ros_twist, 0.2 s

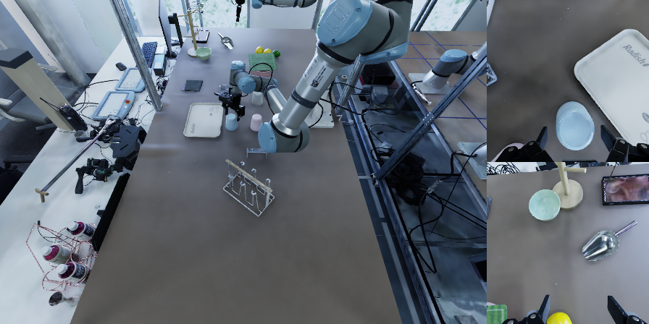R 496 -766 245, 15 7 -99, -3 -100 -7, 88. L 487 128 67, 13 19 -97, 82 -57 0, 88. Camera 376 1125 1004, 3 -58 -81, -100 -4 -1

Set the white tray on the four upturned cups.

right_twist: {linear: {x: 0.000, y: 0.000, z: 0.000}, angular: {x: 0.00, y: 0.00, z: 0.00}}
right_gripper: {position: 0.088}
left_twist: {linear: {x: -0.014, y: -0.020, z: 0.095}, angular: {x: 0.00, y: 0.00, z: 0.00}}
left_gripper: {position: 0.088}
